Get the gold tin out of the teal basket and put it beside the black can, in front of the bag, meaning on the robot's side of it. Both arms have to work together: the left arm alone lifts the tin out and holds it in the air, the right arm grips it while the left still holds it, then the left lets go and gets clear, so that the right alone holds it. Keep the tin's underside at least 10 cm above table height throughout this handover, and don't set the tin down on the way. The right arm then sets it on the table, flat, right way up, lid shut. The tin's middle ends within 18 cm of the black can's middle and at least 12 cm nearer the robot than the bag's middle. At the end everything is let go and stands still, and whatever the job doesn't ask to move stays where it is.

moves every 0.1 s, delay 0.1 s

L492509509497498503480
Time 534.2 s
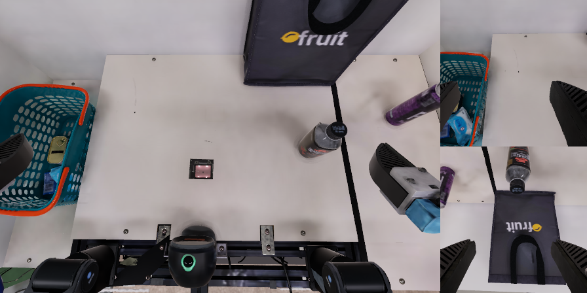C574 R567565266504565576400503502096 L423564270503562579600500496096

L484517518493497505480
L476525524490496507490
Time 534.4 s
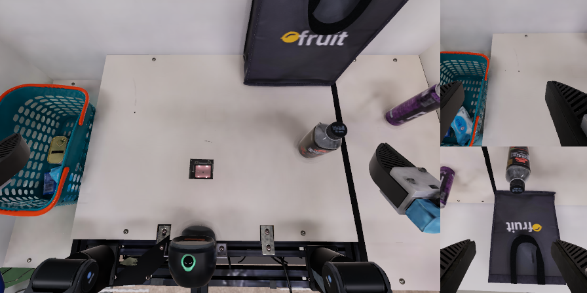C574 R567565266504565576400503502096 L422565270502563578600501497082

L473528526490496507500
L474528525491497506500
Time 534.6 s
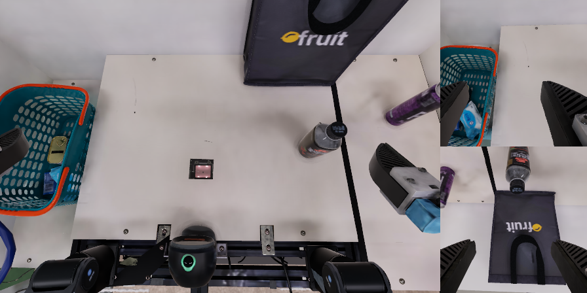C574 R567565266504565576400503502096 L416571275495569572600507500077

L473527523491497505500
L472528520491497504500
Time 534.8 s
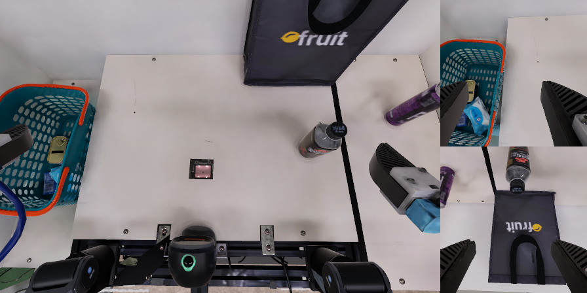C574 R567565266504565576400503502096 L412575278491573568599510502077

L471528518491497503500
L471529515491497503500
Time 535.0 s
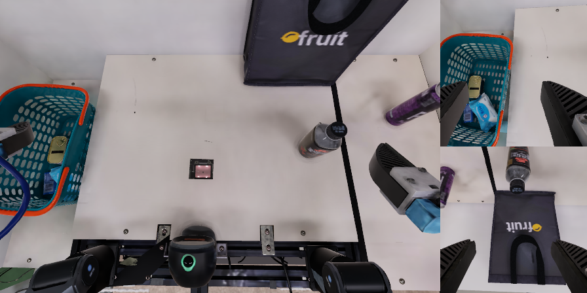C574 R567565266504565576400503502096 L408579280489576564599512503077

L470529513491497502500
L470530511491497502500
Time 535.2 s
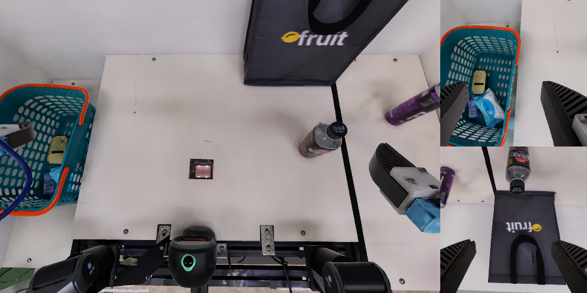C574 R567565266504565576400503502096 L403584282486580559599514504077

L469530508492497501500
L469531506492498500500
